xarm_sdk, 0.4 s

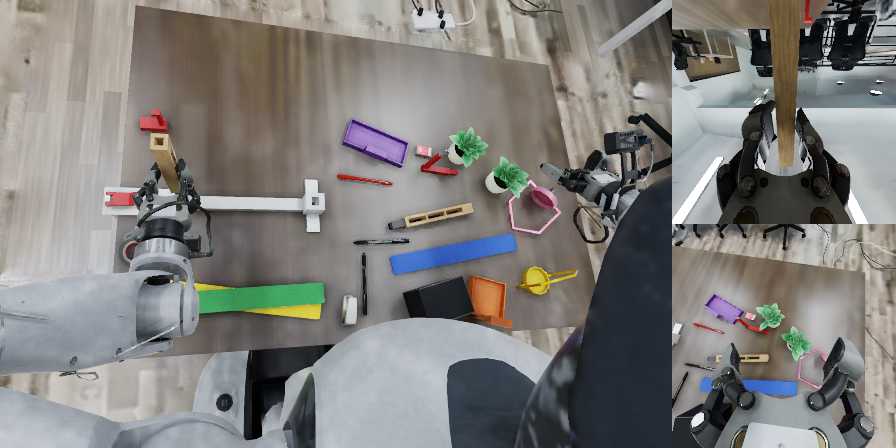R 434 -469 267, 82 16 -56, 19 -98 0, 121. L 404 307 210, 96 0 -27, -1 100 -1, 26. Camera 141 208 875, 24 -26 -94, -6 -96 26
right.set_servo_cartesian([434.0, -468.9, 267.4, -179.8, -56.1, 10.6])
right.set_gripper_position(850)
left.set_servo_cartesian([403.5, 307.2, 210.4, -178.8, 74.4, -178.5])
left.set_gripper_position(183)

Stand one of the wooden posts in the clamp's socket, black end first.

left.set_servo_cartesian([401.3, 308.0, 202.4, -181.7, 74.8, -181.9])
left.set_gripper_position(0)
